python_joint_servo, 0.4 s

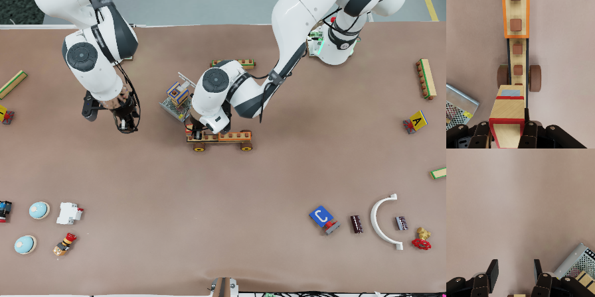R joints 31 -1 -4 -131 1 130 115, 452 -291 202, -1 1 -100, -100 -2 1, 48. L joints -43 41 -13 -87 -4 138 -139, 444 -93 121, -3 -28 -96, 100 0 -3, 32. Camera 861 37 1038, -35 -2 -94, -1 100 -2
right.servo_j([0.537, -0.023, -0.078, -2.291, 0.023, 2.270, 2.013])
right.gripper.move(0.048)
left.servo_j([-0.742, 0.710, -0.226, -1.521, -0.062, 2.414, -2.424])
left.gripper.move(0.032)

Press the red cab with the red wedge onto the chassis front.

left.servo_j([-0.777, 0.752, -0.196, -1.484, -0.027, 2.436, -2.467])
left.gripper.move(0.000)
